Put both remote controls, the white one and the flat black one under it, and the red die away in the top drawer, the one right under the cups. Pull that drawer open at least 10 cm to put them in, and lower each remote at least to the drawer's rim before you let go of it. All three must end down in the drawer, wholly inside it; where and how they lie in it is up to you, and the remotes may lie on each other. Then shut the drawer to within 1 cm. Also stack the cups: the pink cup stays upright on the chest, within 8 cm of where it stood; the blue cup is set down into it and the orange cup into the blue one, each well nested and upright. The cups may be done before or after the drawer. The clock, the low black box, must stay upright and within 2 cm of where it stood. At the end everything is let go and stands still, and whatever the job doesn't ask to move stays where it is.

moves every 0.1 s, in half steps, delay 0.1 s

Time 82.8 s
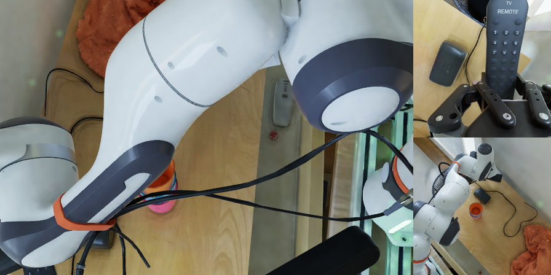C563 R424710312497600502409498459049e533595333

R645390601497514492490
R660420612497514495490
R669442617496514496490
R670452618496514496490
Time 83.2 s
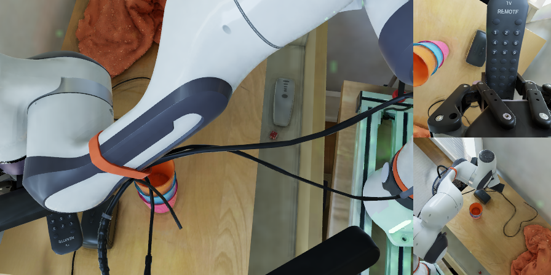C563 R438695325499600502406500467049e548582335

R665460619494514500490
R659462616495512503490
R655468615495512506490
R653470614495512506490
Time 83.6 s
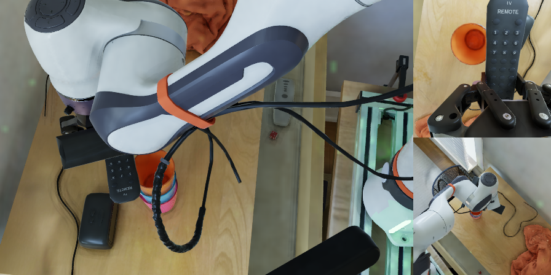C563 R462691345503600502403503475049e568573336

R649476613495514506490
R644480611495514506490
R640486610495514509490
R637492610495512509490
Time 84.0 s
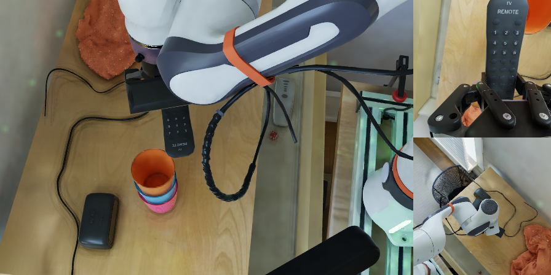C563 R485690365504600503401504484049e585569335

R636498612495512509490
R633502615498512509490
R631508618499512507490
R629514619500512506490
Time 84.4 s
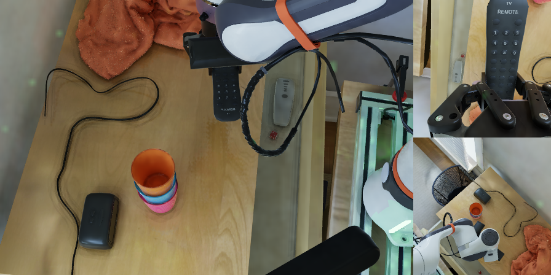C563 R511693385503600500400503495049e599569332

R628522621500512506490
R625526624500510506490
R623538624500510506490
R618548626500512506490
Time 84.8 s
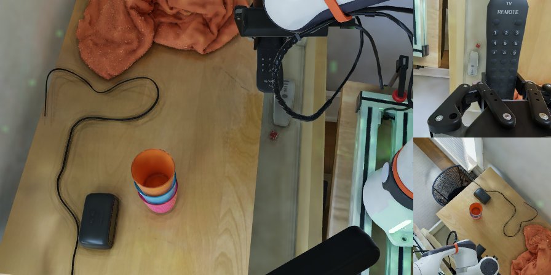C563 R532698402502600500400502504049e602569332

R607578621500512503490
R598604619500512500490
R573640602500506497490
R551668588
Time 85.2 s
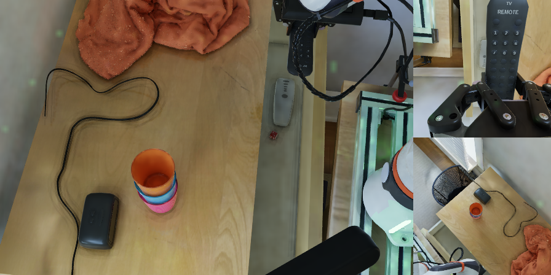C563 R548707415499600501401499511049e600569337

R524688569
R508698558501498493490
R493684553502496491490
R486668549501494493490
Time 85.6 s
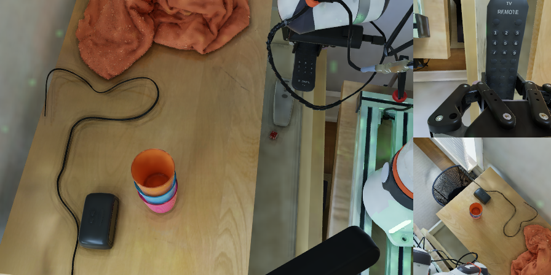C563 R555730420497600500401497515049e579573356

R485640548500494497490
R486614546
R486588546
R487572542
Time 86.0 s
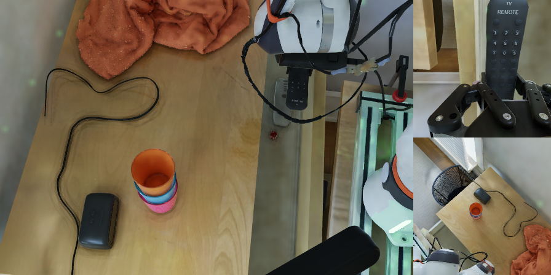C563 R554751421501600499401501513049e563586375

R487548539
R487532536
R487518533
R488510532
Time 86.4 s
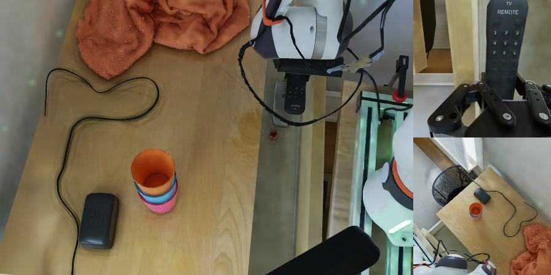C563 R554759422501600499401501513049e562592383

R488508532503500503514
R489508530501500501507
R493510526501498501507
R497510516
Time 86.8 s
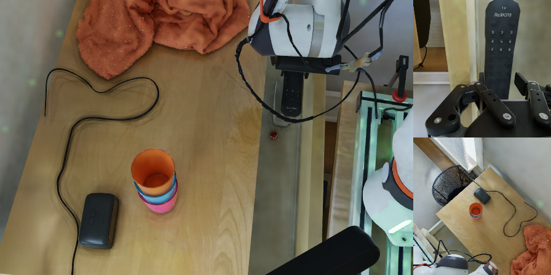C563 R553760425500600500401500513055e562593384

R502510504
R503506500
R504502498
hold
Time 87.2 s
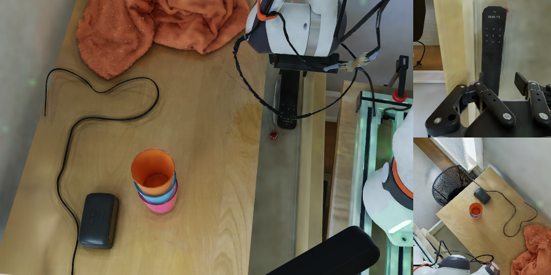C563 R552761427500600501401500512055e561595385

R500496497
R498496496
R498496496
R498496496
R497496497
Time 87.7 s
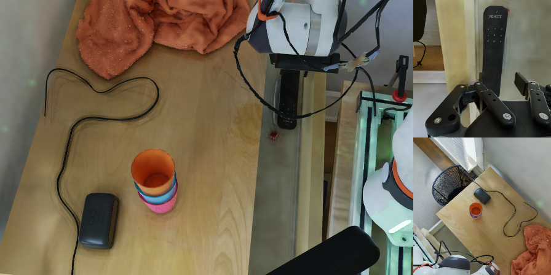C563 R553761427500600500401500512055e561595385

R499496499
R499496499
R499496499
R501468499
R504442498
R519416493500486500500
R534398482500472500500
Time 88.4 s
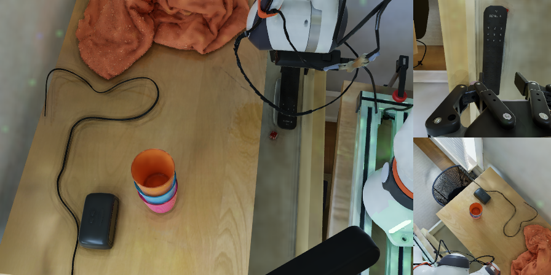C563 R553760427501600500401501512055e561594384

R544412472500446500487
R548430467500426500487
R550454464499414501481
R550468467499408501490
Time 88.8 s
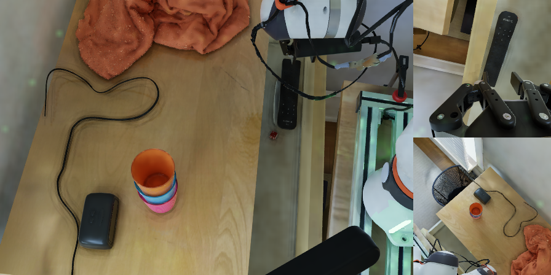C563 R557748427501600500401501490043e566585375

R555480471499404501482
R554484473501402501490
R554486475501402501482
R552486477503402503491
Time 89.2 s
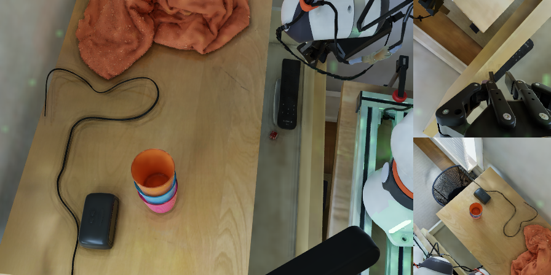C563 R566745423501600498420500439024e574581374

R553486480504402504482
R553488480504402504491
R547496483507410504485
R540504485507418504494
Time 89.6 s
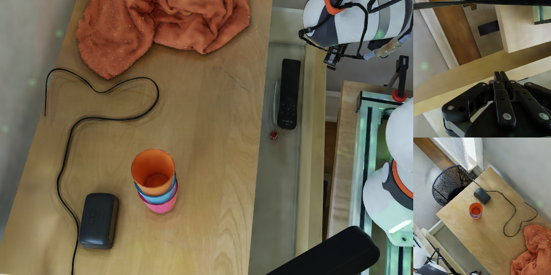C563 R574745421501600497459497409005e581580374

R521528489507446504495
R504550493506468502500
R484556497506484502500
R476558500504492504500
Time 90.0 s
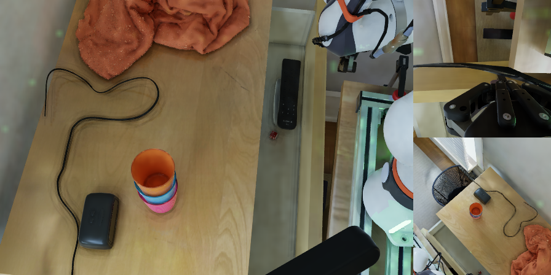C563 R579746419501600498484498401000e585580375

R469544508503494503500
R466530515503496503500
R452518519506498505500
R440512519507500507500
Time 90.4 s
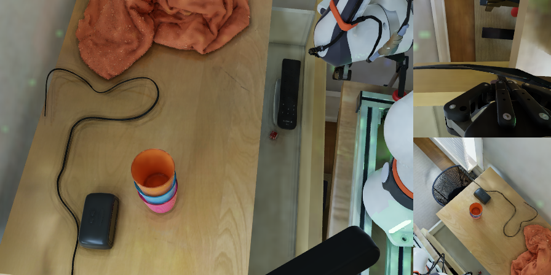C563 R577752418501600497488498401000e583584382

R419510519506502511500
R401512519507502514500
R379512522507502517500
R364512524507504519500
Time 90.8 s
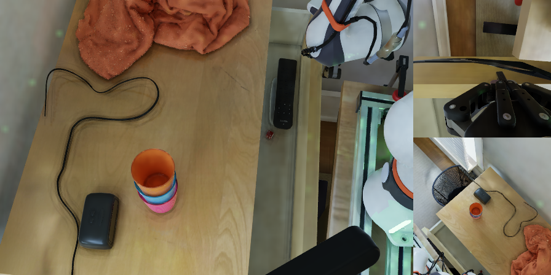C563 R570753419498600498489498401000e582585382

R358512524507504519500
R358512524506504521500
R379512522505504518500
R399512520505506515500
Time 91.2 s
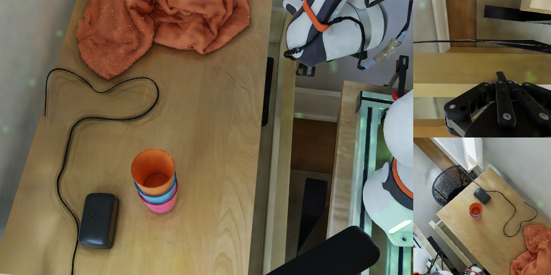C563 R554753421492600499490499400000e580587384

R422512516505506512500
R436512515505506510500
R443510514503506508500
R443510514503506508500
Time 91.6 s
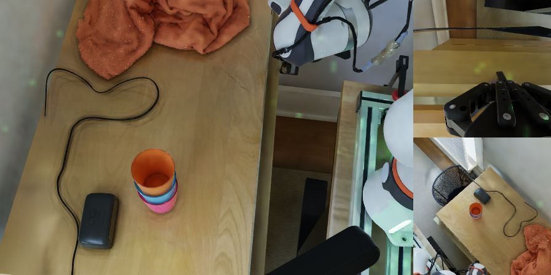C563 R545753422489599500490499400000e578588386

R448508513505506507500
R453508511505506507500
R460506510503506505500
R465506509503506505500
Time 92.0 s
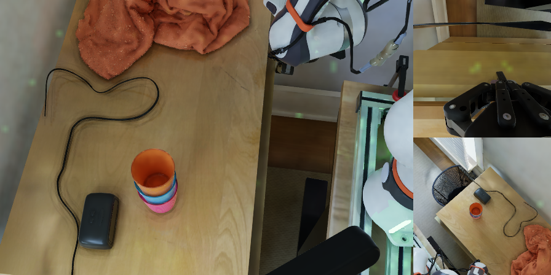C563 R543753423489599500490499401000e577589386

R468506509503506505500
R469506508503506505500
R471506509503504505500
R475506507503502505500
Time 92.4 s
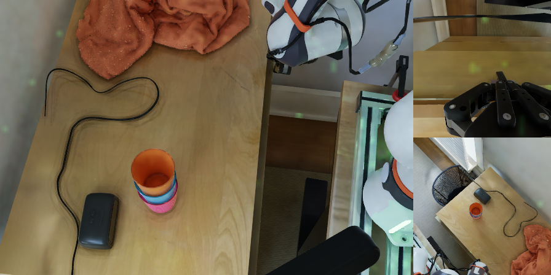C563 R541754423488599501488499401000e576589386

R482504505
R492502503
hold
R507500498
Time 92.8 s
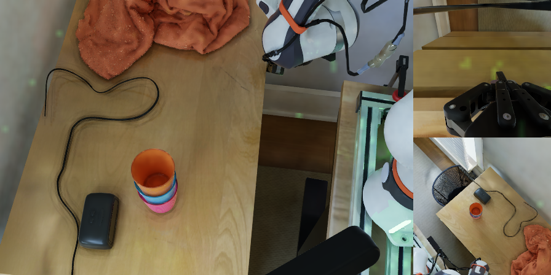C563 R538754424486599502488500401000e576591388

R510498498
R510498498
R510498498
R510498498
R510498498
R508498497
R507498495
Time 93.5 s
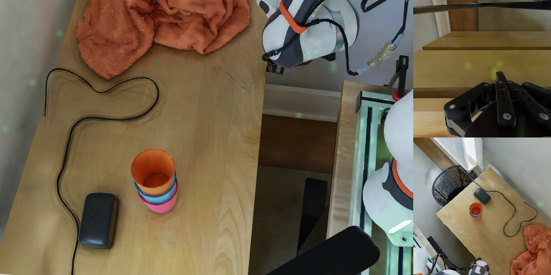C563 R538754425486599502487500401000e576591388

R505498494
R505498494
R521490492499498499522
R538482491499498499522
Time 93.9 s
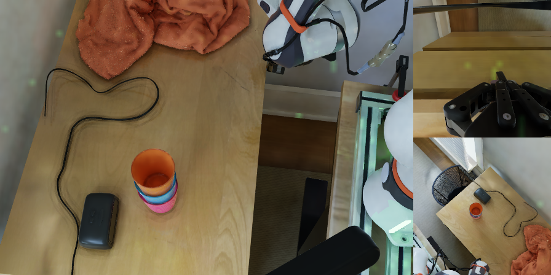C563 R538755425486599502487500401001e577591388

R550470491500498500540
R556458491501498499534
R550442491501496499540
R543430490501496499540
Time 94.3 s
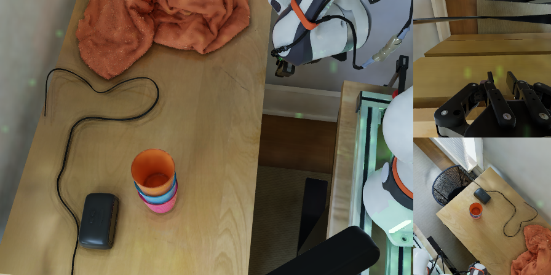C563 R543753424485599502485499401029e580590388

R533424489500494497540
R531424490500494497540
R523442489500494494533
R519462490500496494525
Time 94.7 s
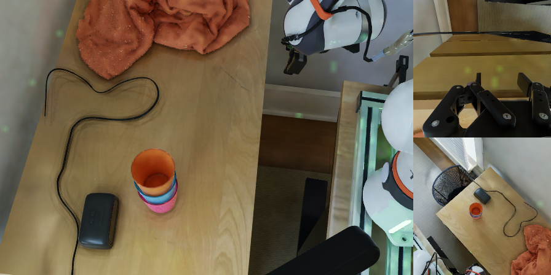C563 R547745424484599502485500401064e587583381

R512478489500496494516
R506488490498496496507
R507490493
R507492495
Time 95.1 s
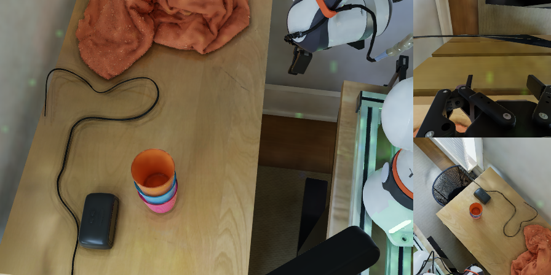C563 R549742423485599502486500401088e588580377

R507490498
R504492498
R503494500
hold
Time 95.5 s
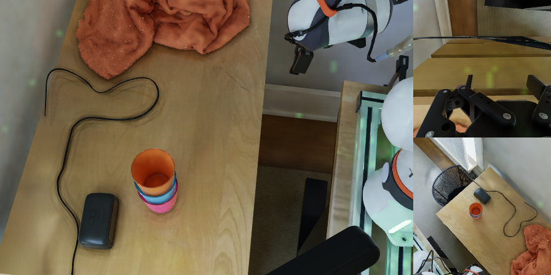C563 R550741423486599501487500401088e588580375

hold
hold
hold
hold
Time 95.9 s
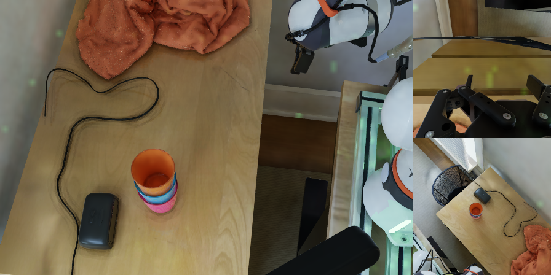C563 R550740423486599502488500401088e588579374

hold
hold
hold
hold
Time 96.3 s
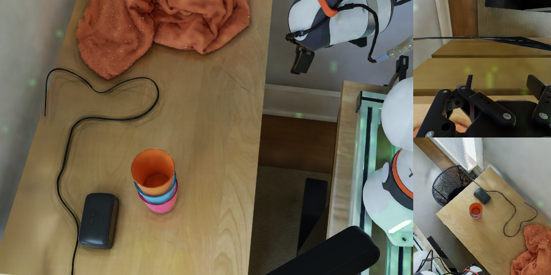C563 R550740423486599502488500401088e588579374

hold
hold
hold
hold
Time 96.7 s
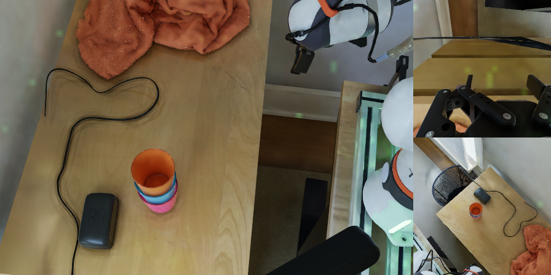C563 R550740423486599502488500401088e588579374

hold
hold
hold
hold
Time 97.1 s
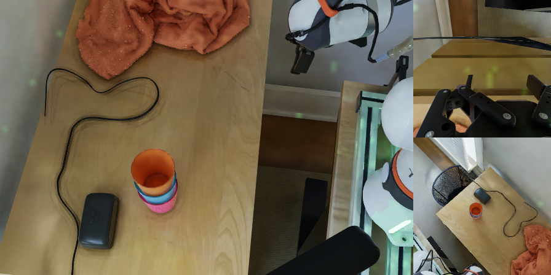C563 R550740423486599502488500401088e588579374

done
